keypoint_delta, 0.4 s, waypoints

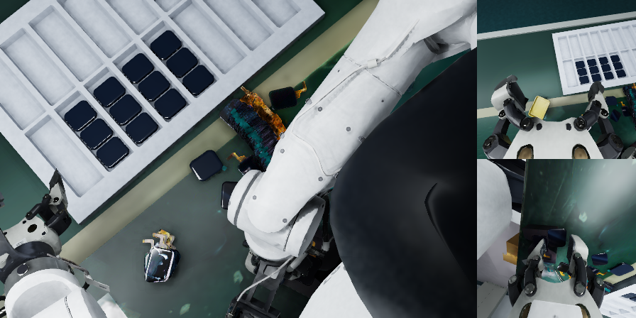R 59 1022 51, 5 97 -23, -89 15 43, 43. L -295 849 125, -45 56 69, 84 1 54, 120. Camera 1068, 0 98 21, 100 0 0

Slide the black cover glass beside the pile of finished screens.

R501508500504499498496500501
